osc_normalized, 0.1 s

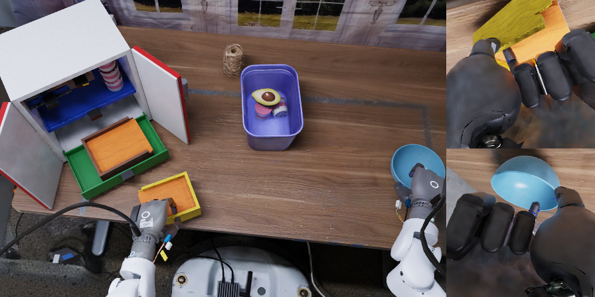R 485 -396 100, 38 -7 -92, -63 72 -31, 30, tips -55 -143 235, -52 -179 234, -22 -139 132, -6 -145 127, 10 -152 120. L 327 216 80, 26 -25 -93, 85 52 10, 6, tips -47 160 218, -47 174 219, -24 151 121, -4 154 117, 18 153 117. Camera 25 59 1118, 44 5 -90, 11 -99 0

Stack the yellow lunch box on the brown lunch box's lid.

[0.000, 0.000, 0.000, 0.000, 0.000, 0.000, 0.32, 0.000, 0.000, 0.000, 0.000, 0.000, 0.000, 0.000, 0.000, 0.000, 0.000, 0.000, 0.000, 0.000, 0.000, 0.000, 0.008, 0.002, 0.018, -0.001, -0.006, 0.003, 1.00, 0.000, 0.000, 0.000, 0.000, 0.000, 0.000, 0.000, 0.000, 0.000, 0.000, 0.000, 0.000, 0.000, 0.000, 0.000]
